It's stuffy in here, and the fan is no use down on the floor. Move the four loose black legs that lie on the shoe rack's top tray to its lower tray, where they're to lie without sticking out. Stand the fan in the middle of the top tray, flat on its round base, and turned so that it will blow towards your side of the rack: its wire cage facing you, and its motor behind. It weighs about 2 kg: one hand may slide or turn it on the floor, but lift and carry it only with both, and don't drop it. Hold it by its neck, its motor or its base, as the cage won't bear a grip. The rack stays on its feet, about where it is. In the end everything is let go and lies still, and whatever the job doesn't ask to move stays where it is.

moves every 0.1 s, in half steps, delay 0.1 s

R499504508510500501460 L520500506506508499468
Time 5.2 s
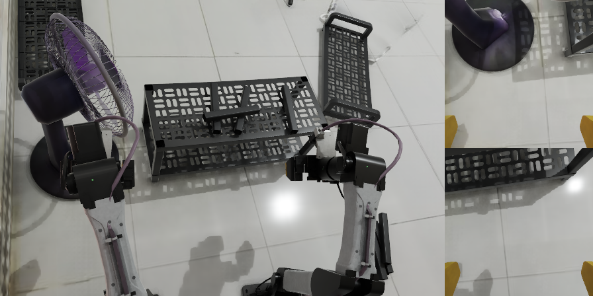C557 R604704359494590544599500514094 L472702340492588547599500516094

R499508514518502502460 L539500514513518495468
R496508516526502503480 L560498518523528492486
R497500512528502505500 L578490520529534489500
R495498510530502505500 L590488521531540487500
R495502512529504507500 L594490526531544487500
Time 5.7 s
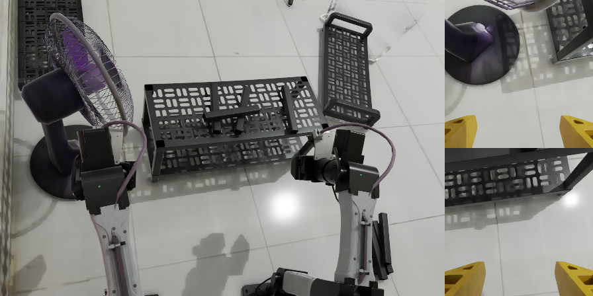C557 R604707363494583556599498513053 L479703344500583556600497504063

R495504512527504507500 L596494528527546487500
R495504512527504507500 L596496530528546485500
R497504514527502507500 L595496532528546485500
R495504514527502507500 L596496530528546485500
R495502514527502507500 L596494530526546484500
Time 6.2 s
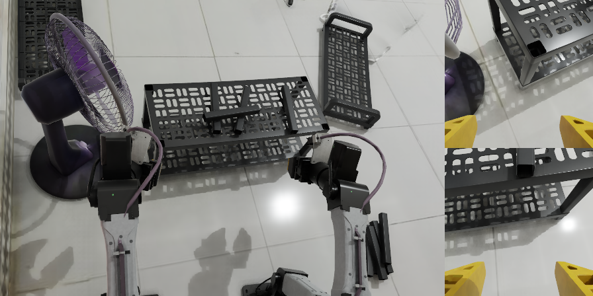C557 R604709368494570572599497511053 L495704352521570569597492477063

R497504514527502507500 L595494532525546486500
R497502514527502507500 L593494533525548486500
R496502516527502507500 L593500535523548486500
R496500518527502507500 L591506537521548486500
R496502518525502507500 L593508537521548486500
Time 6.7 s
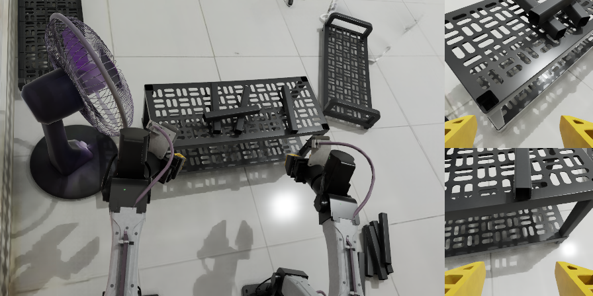C557 R604711374494551586600497508053 L513704364547551572586493449063

R495500510518500506500 L568504519513536489500
R495498512518500506500 L566504519513536491500
R494492520523500506500 L569496531519538490500
R494492516518500506500 L560500526515534491500
R494492520514500505500 L557504530511532493500
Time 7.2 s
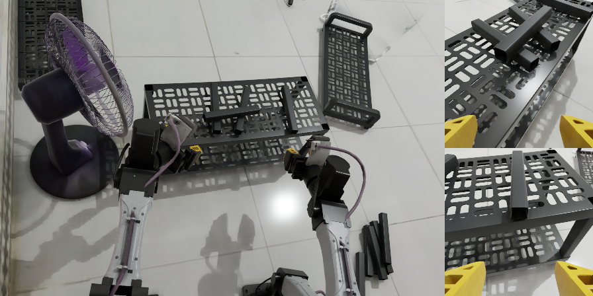C557 R604711378495540592600498507053 L523704372562540568575496434063

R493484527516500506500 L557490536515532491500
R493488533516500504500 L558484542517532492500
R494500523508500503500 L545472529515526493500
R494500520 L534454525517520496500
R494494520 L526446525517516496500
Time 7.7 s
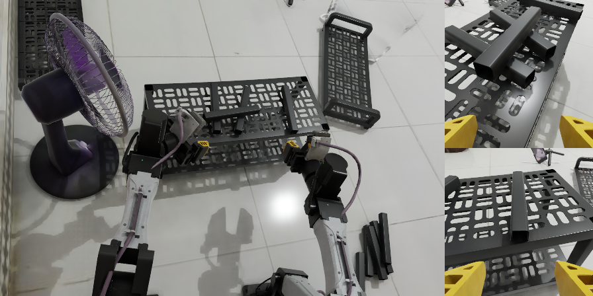C557 R604709383494531595600499507053 L530709380572536560565495424063

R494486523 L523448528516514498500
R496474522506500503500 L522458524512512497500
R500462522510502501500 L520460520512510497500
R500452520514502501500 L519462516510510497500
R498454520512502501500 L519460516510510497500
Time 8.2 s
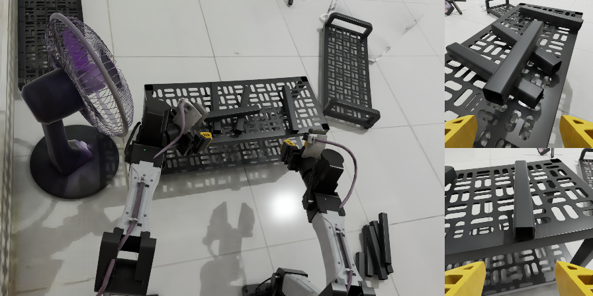C557 R603712386493535594600500507053 L532706385574533559563497423063

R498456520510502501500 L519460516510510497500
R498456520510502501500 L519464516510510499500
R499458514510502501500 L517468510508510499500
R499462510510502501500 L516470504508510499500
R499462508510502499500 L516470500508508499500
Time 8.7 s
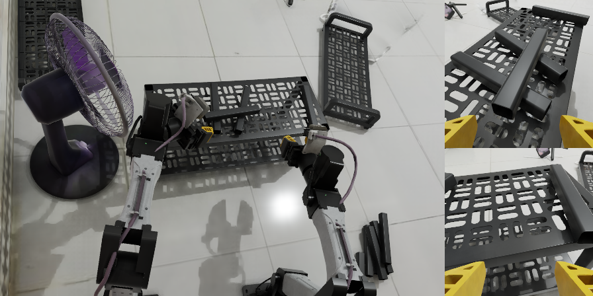C557 R603711388493534594600500507053 L532704388574532558562498422063

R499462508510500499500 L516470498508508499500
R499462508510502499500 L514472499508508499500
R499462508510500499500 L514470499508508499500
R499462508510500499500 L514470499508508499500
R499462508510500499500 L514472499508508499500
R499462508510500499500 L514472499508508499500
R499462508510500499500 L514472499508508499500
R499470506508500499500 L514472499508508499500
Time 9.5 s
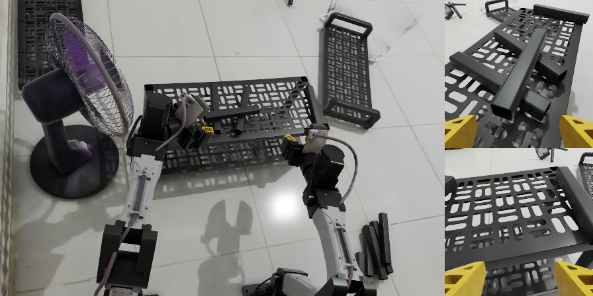C557 R603709389493533594600500507053 L533704388575532558562498422063

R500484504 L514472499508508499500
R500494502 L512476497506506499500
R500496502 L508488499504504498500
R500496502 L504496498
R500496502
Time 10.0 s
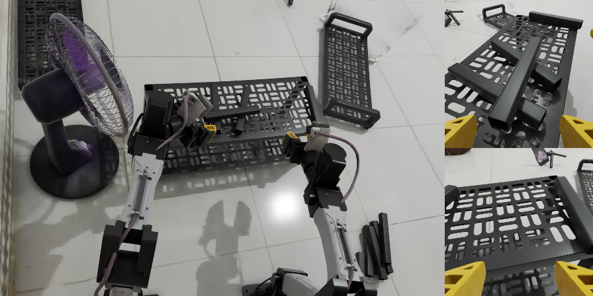C557 R603707389493531595600500507053 L534701388576530557560500420063

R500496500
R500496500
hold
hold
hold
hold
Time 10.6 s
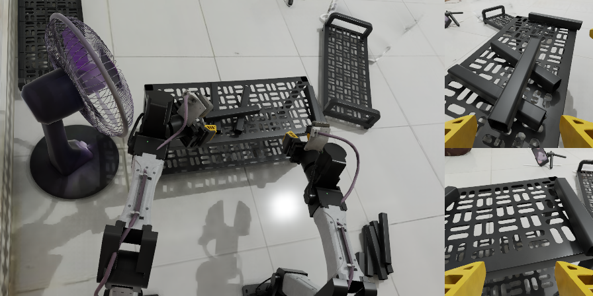C557 R603707390493530595600500507053 L534701388577530557560500420063

hold
R523496506 L507506507
R549496515 L515510514500502500500
R570498521 L516518520
R574502522 L514522525
R568506527500490498500 L509516527
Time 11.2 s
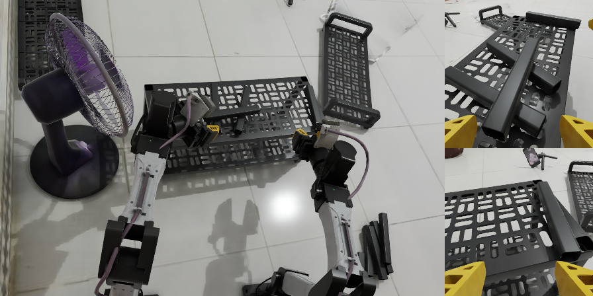C557 R612706392497530595600500503053 L537703389578530556558500419063

R561508532502488498500 L509512527500500500500
R532510523500486498500 L504506522
R513520527500488500500 L504506520
R505520533500490500500 L504502519
R508524537500492500500 L506502519
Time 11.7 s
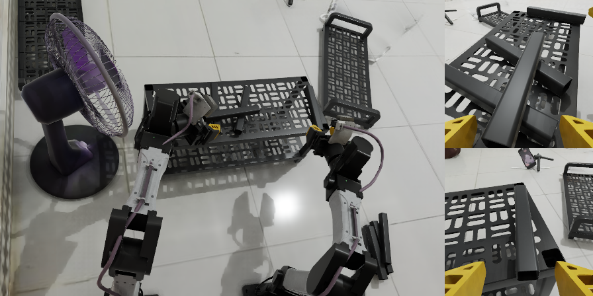C557 R623707399495529596600500505053 L539707393578530554557500418063

R508524525 L502502516
R504520520 L502502516
R500514518 L500500516
R500514518 L500500516
R498516516 L500502516
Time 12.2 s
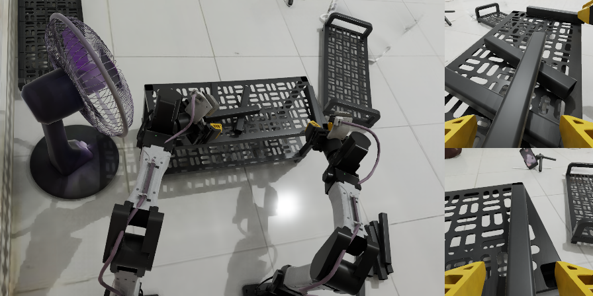C557 R624711405494529596600500507053 L540708395579530554556500417063

R499516514 L500502516
R497514514 L498502516
R496514516 L498500516
R497514514 L498500516
R497512508 L497498514
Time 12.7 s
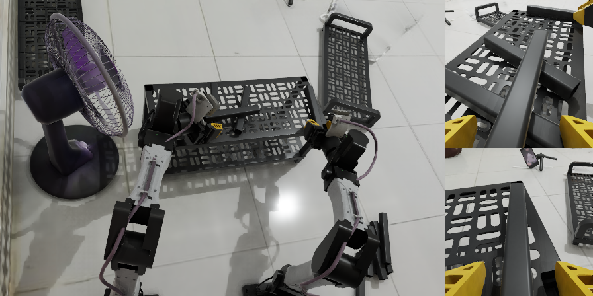C557 R624713408493529596600500507053 L541709396579530553556500417063

R498508504 L497498512
R498506502 L495496512
R498506502 L495496512
R498506502 L495496512
R498506502 L495496510
R498506502 L495498512
R498506502 L497498510
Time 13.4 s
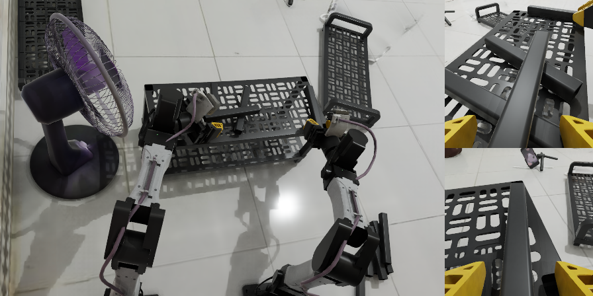C557 R624713408493529596600500508053 L541709396579530554556500417063

R498508502 L497498508
R498506502 L497498508
R498504500 L497498506
L497498506
L497500506
L497500506
L497498506
L497500506
L497500506
L497500506
L497500506
L497500506
L497498506
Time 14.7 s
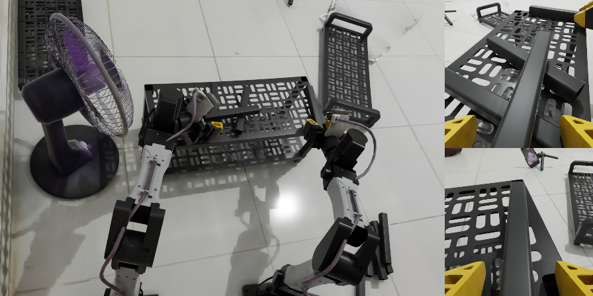C557 R624714409493529595600500508053 L541709397578530554557500418063

L498498504
hold
hold
hold
R500502500498500500460 L500500502500500500460
R500502500498500500460 L500498500500500500460
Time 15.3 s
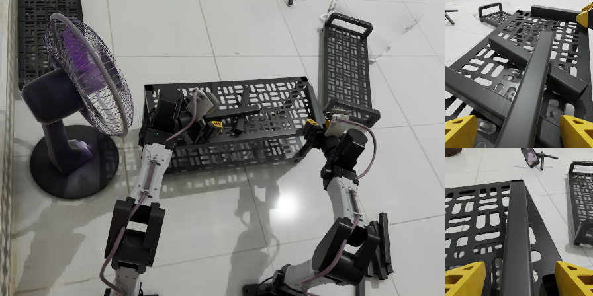C557 R624714409493529595600500508042 L541709397578530555558500418052

R500502500498500500469 L500500500500500500460
R500502500500500500479 L500500500500500500476
R500502500500500500479 L500502500500500500479
R500502500498502500479 L500502500500500500479
L500502500500500500479
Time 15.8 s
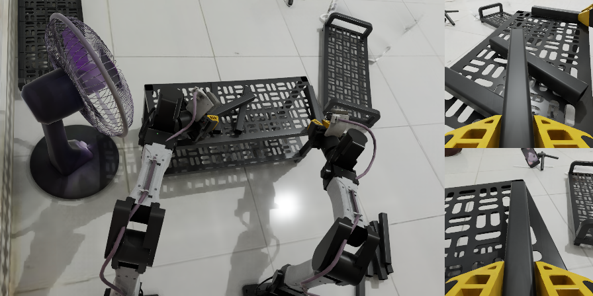C557 R624714409492529595600500508022 L541708397578530555558500418022

R502484504504500500490 L500486502504500498490
R505466509508500499490 L501468506508500499490
R507448511510502497490 L501454508512500499490
R509438513515502495490 L501446508514500499490
R507456507510502497490 L502466504508500499490
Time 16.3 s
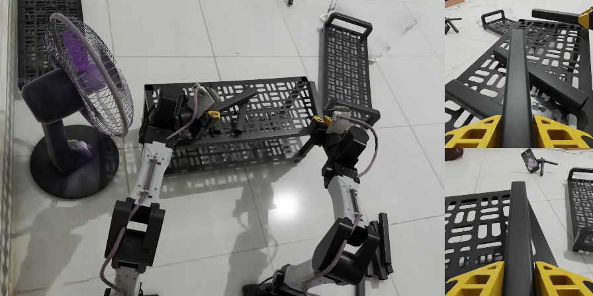C557 R624709410493526596600498508022 L541703399578526557558504419022

R504478502 L500486500
R504486500
R504488500
R504488500
R504488500
R504488500
R504488500
R502488500
R504488500
R502492500
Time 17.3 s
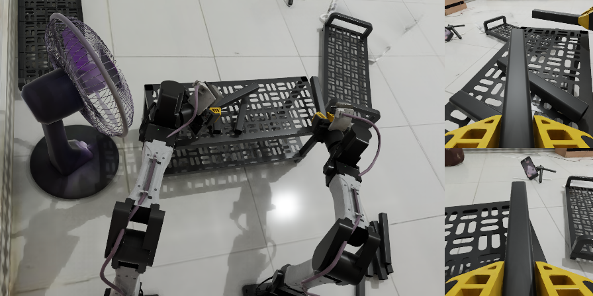C557 R624706410493523597600497508022 L541701399578525557558506419022

R502492500
R502494500
R502494500
R502494500
R502494500
R502496500
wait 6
R505490470502504500490 L509500471500502498490
R506482442502508500490 L518500441500504498490
R504482438502506500490 L518498440
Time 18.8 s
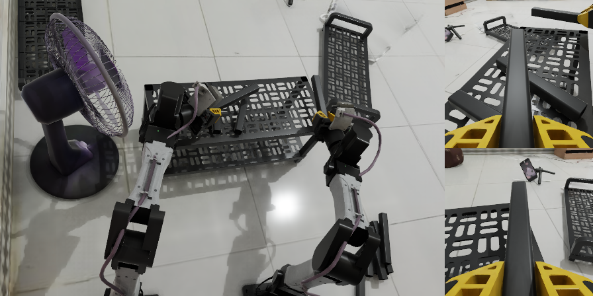C557 R624704410494522597600496507022 L541702397578525557558505419022

R508492422502508502490 L519492436502504496490
R511512415498512504490 L515496431502504496490
R510526404495512506490 L518510421498504496490
R507520430497510506490 L514508445
R509524431497510506490 L513510447
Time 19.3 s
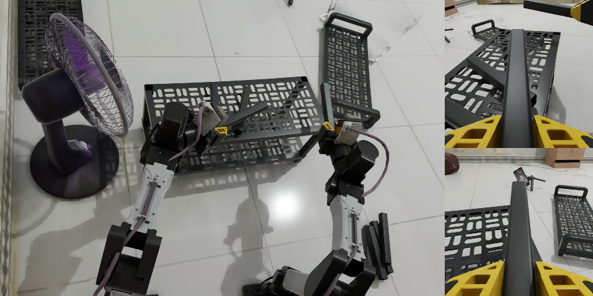C557 R625698395499517599600495502022 L546701383581522554554505416022

R510538425495510506490 L512518443498500498490
R511542409495512506490 L517526429496502498490
R505532432495510506490 L511516449
R501538434495508506490 L509524451
R503554428493510507490 L509536449
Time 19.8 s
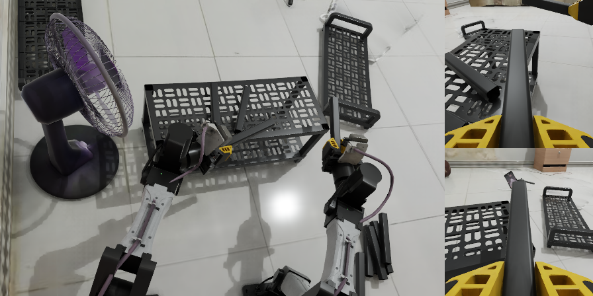C557 R626698381506513599600494495022 L549703370583520552552504415022

R505564414493512507490 L512548437496496500490
R502548438495508506490 L508534457496496500490
R498556443493506507490 L501544466494490501490
R496576441489506509490 L499558470494488501490
R493592431489506509490 L502574462492486503490
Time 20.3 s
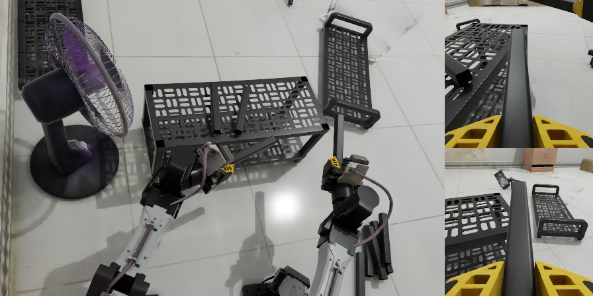C557 R627702367514513598599494486022 L552710360583520552553504415022

R493568451491502507490 L498556476492488503490
R485578466489498507490 L493560487491482505490
R480594476485496509490 L488566495493476505490
R479620474481496510490 L487584493491472507490
R484596482483496508490 L486566499491478505490
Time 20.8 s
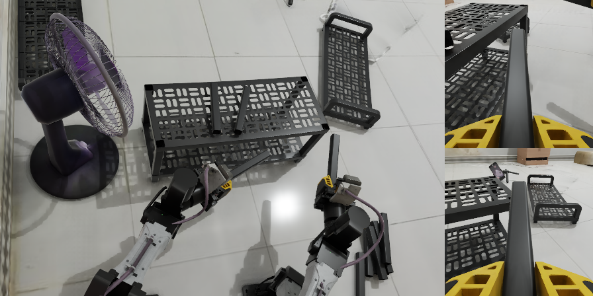C557 R626712358518516597598495483022 L553722354579524557559502419022

R476590500483492506490 L481556512491474505490
R471594513483488506490 L478552522494470503490
R464612520481486506490 L476568524491466505490
R477596512481492506490 L478566520489472507490
R476586524481492504490 L475562526489470507490
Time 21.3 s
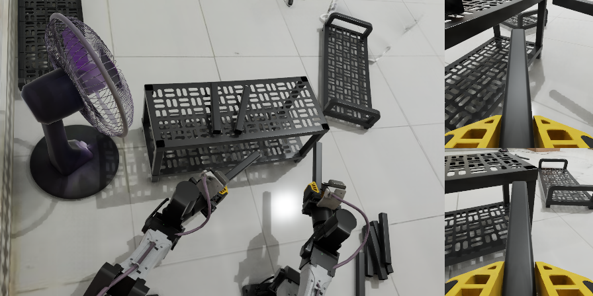C557 R621726359511522597599498490022 L551731355569525567569501428022

R472576539486490503490 L473552533493468505490
R467586549483488504490 L470556537493466505490
R467594549481490506490 L466564541491462505490
R467584551483492506490 L463564545492460503490
R472574541485494507490 L464558541494464503490
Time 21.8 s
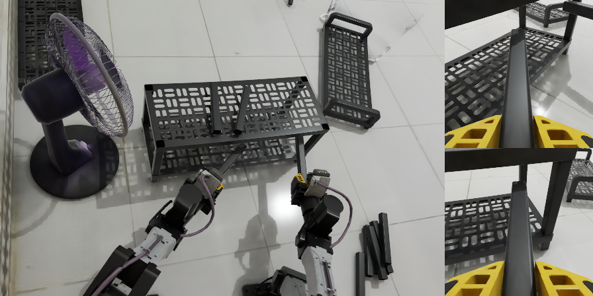C557 R615735371501526597600497500022 L548737362556526579581501442022

R474566544487496507490 L462558542494462503490
R473552554491496505490 L461554544494462503490
R475544554493494505490 L464552543494464503490
R476534560498496504490 L463540547496464502490
R475530564500496504490 L466528555500462500490
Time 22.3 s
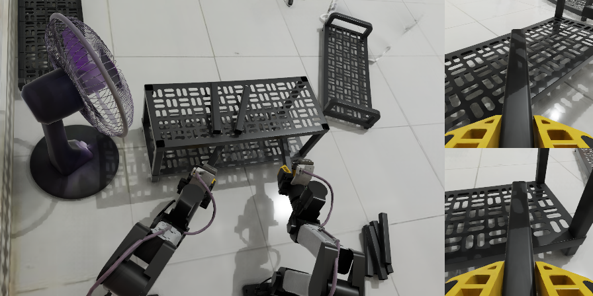C557 R609745383495530595600499506022 L542747369538529588592500460022

R471536567498496504490 L468522561502462500490
R473538568500496504490 L467520571504462498490
R475536564 L467520571504466498490
R480536554498498502490 L469518567502468498490
R483530545498498502490 L470516559502472500490
